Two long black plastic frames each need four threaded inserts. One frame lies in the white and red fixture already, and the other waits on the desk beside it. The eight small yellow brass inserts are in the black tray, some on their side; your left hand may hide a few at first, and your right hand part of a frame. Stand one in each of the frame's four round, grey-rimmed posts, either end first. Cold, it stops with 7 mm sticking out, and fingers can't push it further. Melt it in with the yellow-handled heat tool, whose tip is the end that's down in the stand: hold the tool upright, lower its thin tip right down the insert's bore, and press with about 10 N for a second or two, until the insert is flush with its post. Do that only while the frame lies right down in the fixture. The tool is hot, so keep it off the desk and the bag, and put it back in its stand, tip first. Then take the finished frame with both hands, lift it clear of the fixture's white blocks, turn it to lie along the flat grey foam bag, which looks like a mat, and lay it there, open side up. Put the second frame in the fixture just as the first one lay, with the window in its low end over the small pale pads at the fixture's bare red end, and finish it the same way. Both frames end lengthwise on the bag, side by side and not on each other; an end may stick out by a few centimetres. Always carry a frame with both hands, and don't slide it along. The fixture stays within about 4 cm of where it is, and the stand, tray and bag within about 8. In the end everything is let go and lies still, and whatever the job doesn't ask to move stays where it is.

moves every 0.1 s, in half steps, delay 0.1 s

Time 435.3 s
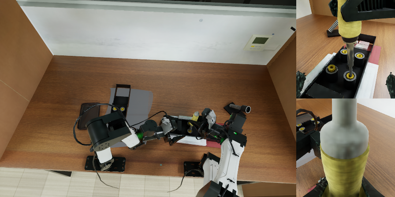C558 R554683334429534561566501575026 L545698327596512526526500403094

R504518502
R504522502
R504524502496504496490
R506526504496504494490
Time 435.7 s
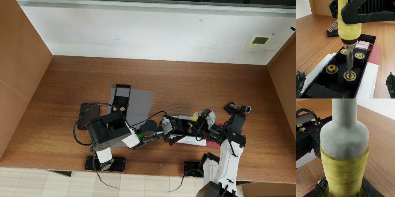C558 R554683334428532562565500576026 L545698327596512526526500403094

R508526504494506494490
R508526504492506494490
R508526502492506494490
R508526502490506495490
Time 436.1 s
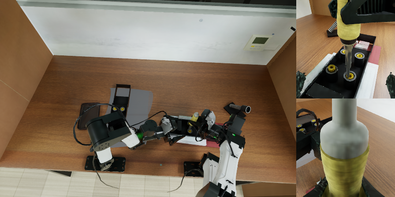C558 R554683334428531562565499576026 L545698327596512526526500403094

R508526502490506495490
R508524502492504494490
R508524502492504494490
R508524502492504494490
R508524502492504494490
R508524502492504494490
R508524502492504494490
R508524502492504494490
R508524502492504494490
R508524502492504494490
R508524502492504494490
R508524502492504494490
R508524502492504494490
R508524502492504494490
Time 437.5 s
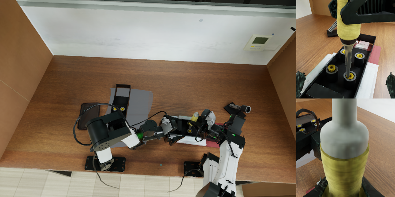C558 R554683334428531562565499576026 L545698327596512526526500403094

R508522502492504494490
R508524502492504494490
R508524502492504494490
R508524502492504494490
